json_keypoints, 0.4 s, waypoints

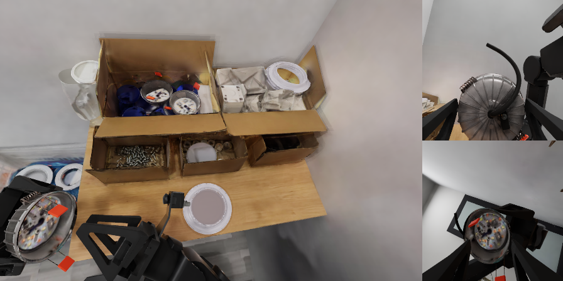R 284 -17 176, 49 80 36, 37 18 -91, 49. L 295 47 197, -16 -76 63, -97 23 2, 81. Camera 237 -144 503, 47 -19 -86, -14 -98 14
{"right": {"points": [225.7, -112.7, 132.8, 271.7, -23.5, 207.3, 297.2, -10.9, 144.3]}, "left": {"points": [314.7, 138.2, 121.6, 245.8, 58.5, 198.3, 344.5, 35.4, 196.0]}}

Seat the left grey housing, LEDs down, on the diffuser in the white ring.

{"right": {"points": [227.4, -102.1, 157.4, 270.8, -7.1, 226.2, 299.3, 0.1, 162.2]}, "left": {"points": [320.6, 156.5, 121.9, 273.1, 61.7, 185.9, 332.7, 49.4, 182.9]}}
